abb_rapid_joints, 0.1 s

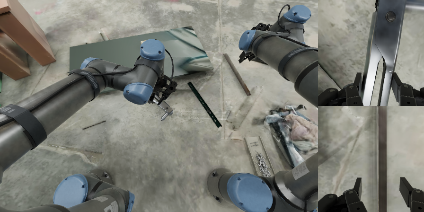R joints -98 -115 -92 -52 94 -22, 654 -506 127, 19 4 -98, 24 -97 0, 56. L joints -109 -93 -115 -62 90 106, 398 26 140, -1 1 -100, -81 59 1, 44. Camera 75 8 754, 41 -1 -91, -1 -100 0
T_ROB_R: MoveAbsJ [-97.8,-115.5,-92.1,-51.8,94.5,-22.2], vmax, fine, tool0;
T_ROB_R: g_MoveTo 56.0;
T_ROB_L: MoveAbsJ [-108.8,-92.6,-115.2,-62.5,89.9,106.3], vmax, fine, tool0;
T_ROB_L: g_MoveTo 43.8;

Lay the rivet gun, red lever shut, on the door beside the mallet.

T_ROB_R: g_MoveTo 55.9;
T_ROB_L: MoveAbsJ [-108.0,-99.0,-106.6,-64.2,90.0,85.6], vmax, fine, tool0;
T_ROB_L: g_MoveTo 3.2;
